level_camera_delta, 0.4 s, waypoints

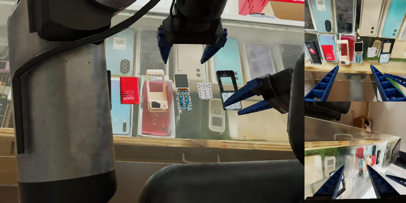R 261 617 353, -67 74 -5, -74 -67 -6, 60. L 139 572 440, 0 100 -1, 100 0 8, 79. Camera 690, 10 86 50, 99 -12 0

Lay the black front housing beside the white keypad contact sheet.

R500500500 L501498501501500500501
